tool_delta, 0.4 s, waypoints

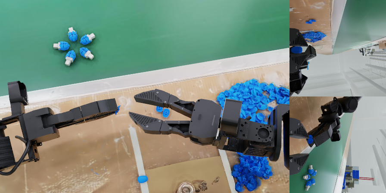R -15 654 227, -95 16 28, 29 0 96, 34. L -73 653 229, 95 6 31, 11 -99 -13, 16. Camera 768, 0 93 36, 100 0 0

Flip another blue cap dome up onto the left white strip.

R485516481501461499499 L462487511515476543493
